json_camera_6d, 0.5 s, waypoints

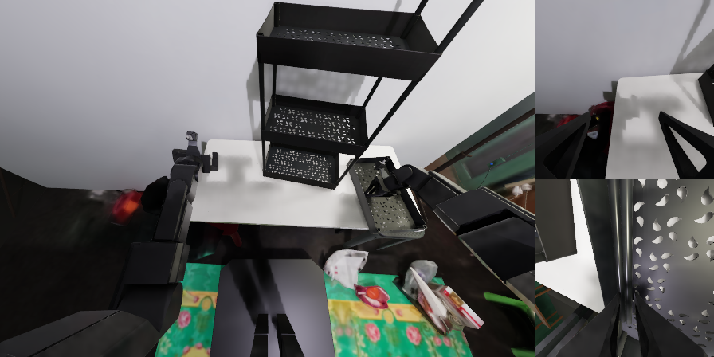R 424 66 710, -38 48 79, 92 15 36, 19. L -252 -93 638, -10 -48 87, 99 6 15, 99. Base. Camera 685, 0 -50 -87
{"right": {"position": [0.424, 0.066, 0.710], "rotation": [-0.056, -0.867, 0.495, 0.922, 0.146, 0.359], "gripper": 0.019}, "left": {"position": [-0.252, -0.093, 0.638], "rotation": [0.128, -0.875, -0.466, 0.987, 0.065, 0.149], "gripper": 0.099}, "base": [0.000, 0.000, 0.000]}

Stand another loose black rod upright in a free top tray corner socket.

{"right": {"position": [0.420, 0.071, 0.717], "rotation": [-0.054, -0.865, 0.498, 0.922, 0.149, 0.358], "gripper": 0.018}, "left": {"position": [-0.253, -0.093, 0.638], "rotation": [0.128, -0.875, -0.466, 0.987, 0.064, 0.149], "gripper": 0.099}, "base": [0.000, 0.000, 0.000]}
